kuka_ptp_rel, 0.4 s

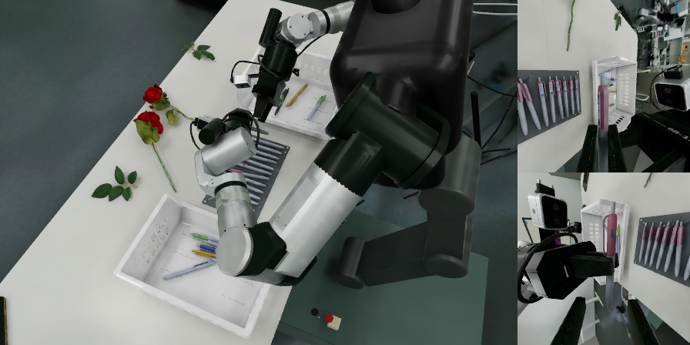R joints -27 -49 28 -116 -88 52 -56, 268 -28 255, 3 85 -53, -3 -53 -85, 46. L joints -39 52 -45 -113 75 36 44, 307 7 234, 17 -80 -58, -2 -59 81, 10. Camera 38 609 1007, 19 -52 -84, -94 -35 0

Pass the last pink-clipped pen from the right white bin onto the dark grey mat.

R: PTP_REL {A1 0.31, A2 -0.67, A3 -0.59, A4 -0.58, A5 -0.58, A6 0.18, A7 0.03}
R: GRIP(46.4)
L: GRIP(0.0)
